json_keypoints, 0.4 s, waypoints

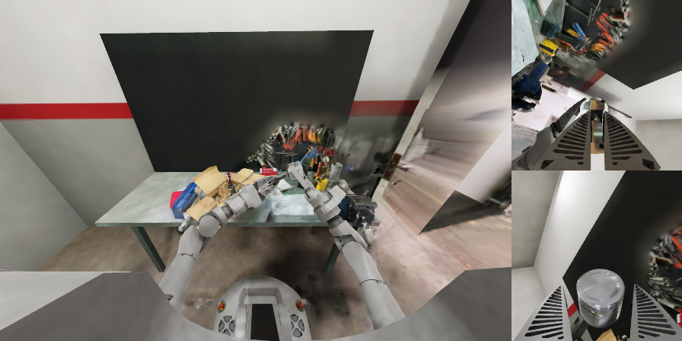R 359 -166 366, 76 45 46, 64 -53 -55, 117. L 336 -65 332, 55 -80 22, 29 44 85, 20. Base. Camera -231 24 703, 87 0 -49, -1 -100 -1
{"right": {"points": [267.3, -220.5, 310.9, 314.9, -129.8, 403.6, 403.2, -202.8, 328.6]}, "left": {"points": [270.2, 31.1, 305.1, 342.3, -56.5, 349.2, 330.6, -74.1, 314.7]}, "base": [0.0, 0.0, 0.000]}

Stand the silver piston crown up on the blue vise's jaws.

{"right": {"points": [269.3, -219.5, 309.4, 317.3, -128.2, 401.4, 405.3, -201.5, 326.3]}, "left": {"points": [270.3, 31.1, 305.2, 339.5, -60.9, 340.5, 333.7, -69.6, 323.4]}, "base": [-0.2, 0.0, 0.000]}
